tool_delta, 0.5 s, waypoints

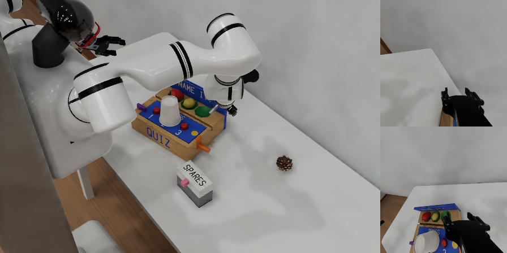R 101 869 994, 5 74 67, 72 43 -53, 62. L -255 830 1247, 79 44 42, 57 -78 -25, 62. Camera 1032, 0 70 72, 100 0 0

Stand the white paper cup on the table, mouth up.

R435363477459463502500 L485547475535466462500
